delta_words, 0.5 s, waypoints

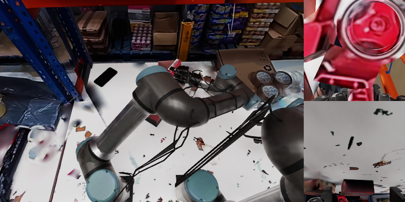R 471 811 344, -77 53 35, -41 0 -91, 87. L 99 771 688, -87 1 49, -2 -100 -1, 39. Camera 950, -1 84 54, 100 1 0

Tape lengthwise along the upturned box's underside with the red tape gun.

R right 0 tipaway 0 open 1 L left 12 up 26 away 14 tipnear 8 cw 11 tipright 9 close 39
